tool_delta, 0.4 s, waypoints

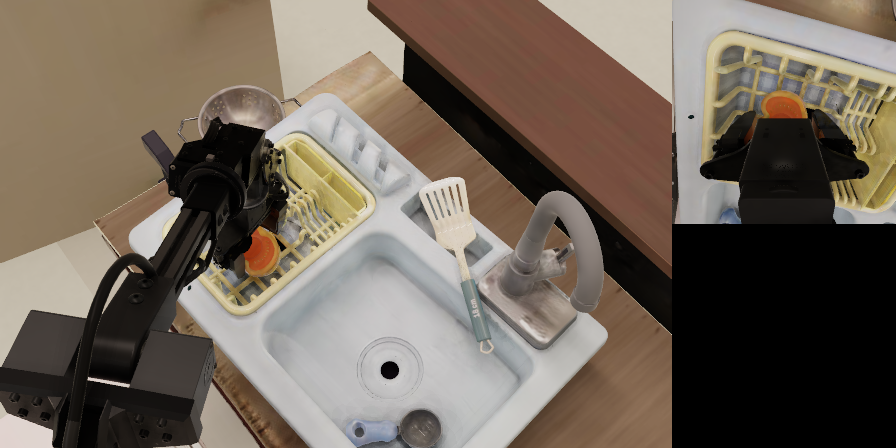R -83 675 349, -5 100 -3, 55 5 83, 55. Camera 746, 0 88 48, 100 0 0

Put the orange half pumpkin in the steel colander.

R500498504500500500501
